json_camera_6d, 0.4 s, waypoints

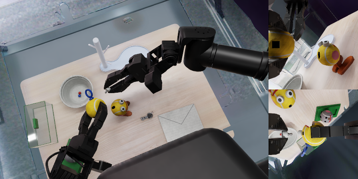R -92 -9 746, -77 43 47, -63 -60 -49, 17. L -131 62 717, 21 -79 58, -73 27 63, 56. Camera 904, 0 -25 -97
{"right": {"position": [-0.092, -0.009, 0.746], "rotation": [-0.071, 0.671, -0.738, -0.633, -0.602, -0.487], "gripper": 0.017}, "left": {"position": [-0.131, 0.062, 0.717], "rotation": [0.650, 0.552, 0.522, -0.731, 0.269, 0.627], "gripper": 0.056}}

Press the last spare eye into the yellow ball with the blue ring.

{"right": {"position": [-0.098, 0.003, 0.742], "rotation": [-0.070, 0.668, -0.741, -0.637, -0.602, -0.483], "gripper": 0.000}, "left": {"position": [-0.131, 0.062, 0.717], "rotation": [0.650, 0.552, 0.522, -0.731, 0.269, 0.627], "gripper": 0.040}}
